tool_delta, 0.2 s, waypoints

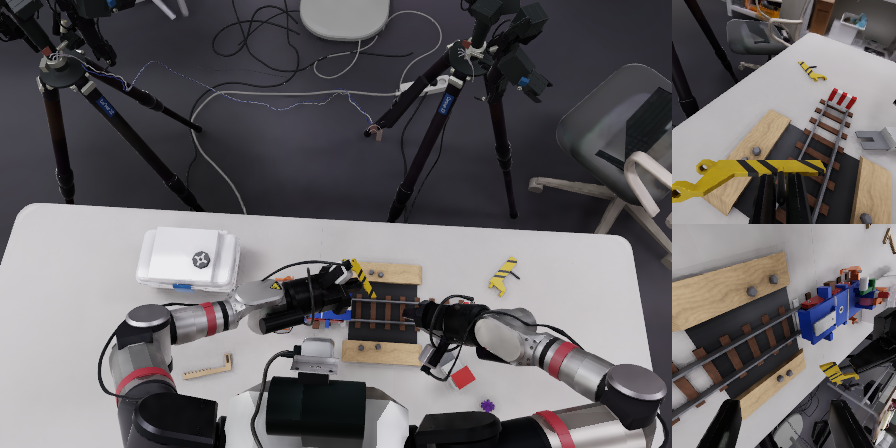R 185 1178 228, -59 78 23, -73 -63 26, 60. L 36 1205 314, 83 45 32, 42 -15 -90, 5. Camera 1358, -1 93 37, 100 1 0

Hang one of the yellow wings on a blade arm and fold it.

R498459449525499499501 L496466507529495471495
